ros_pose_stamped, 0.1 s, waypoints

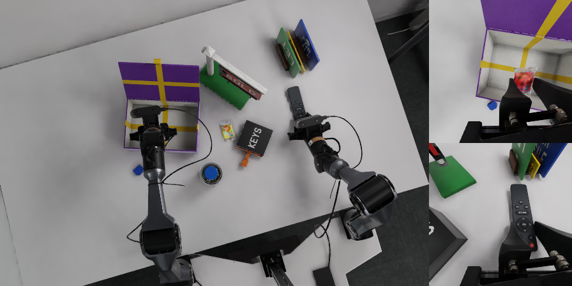R 371 -234 17, 73 0 -68, 0 -100 0, 39. L 452 248 113, 30 4 -95, -14 -99 -9, 40. Camera 223 105 1470, 10 -2 -99, -27 -96 -1
right_pose: {position: {x: 0.3707, y: -0.2336, z: 0.0170}, orientation: {x: 0.916, y: -0.002, z: 0.401, w: 0.001}}
right_gripper: {position: 0.0394}
left_pose: {position: {x: 0.4520, y: 0.2483, z: 0.1134}, orientation: {x: -0.985, y: 0.078, z: -0.150, w: 0.033}}
left_gripper: {position: 0.0400}

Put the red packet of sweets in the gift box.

right_pose: {position: {x: 0.3700, y: -0.2335, z: 0.0175}, orientation: {x: 0.916, y: 0.004, z: 0.401, w: -0.001}}
right_gripper: {position: 0.0246}
left_pose: {position: {x: 0.4982, y: 0.2594, z: 0.1003}, orientation: {x: -0.981, y: 0.102, z: -0.157, w: 0.047}}
left_gripper: {position: 0.0197}
